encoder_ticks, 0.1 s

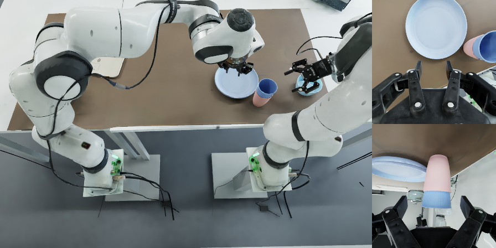R joints -20 -4 -23 -140 32 86 23, 292 -472 127, -14 85 -50, -98 -19 -5, 88. L joints -27 15 -49 -102 26 125 -61, 292 -206 216, 25 -17 -95, -39 -92 7, 47. Camera -251 -1 930, 40 0 -92, -2 -100 0
1818,2003,1782,450,2412,3023,2308,88,1739,2213,1487,891,2345,3466,1359,47

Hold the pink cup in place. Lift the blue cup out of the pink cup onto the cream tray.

1803,2024,1766,421,2442,3027,2304,88,1661,2298,1512,979,2424,3430,1309,46
